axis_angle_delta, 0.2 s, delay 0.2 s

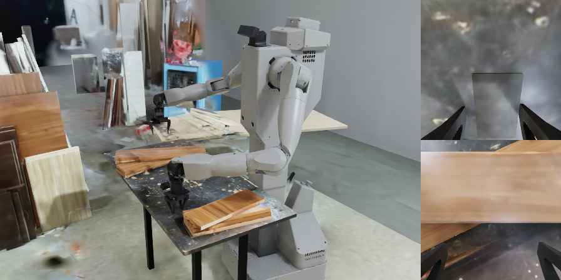R 505 -474 160, 9 52 -85, 98 -19 0, 89. L 590 217 13, 1 1 -100, -93 -37 -1, 51. Camera 965 1701 912, -32 -88 -34, -94 34 0

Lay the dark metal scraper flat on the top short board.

right position: 0.0 0.0 0.0; rotation: -0.29 -0.92 0.27 0.1
left position: -0.1 -0.2 0.0; rotation: -0.95 0.04 0.32 0.4; gripper: 3.4
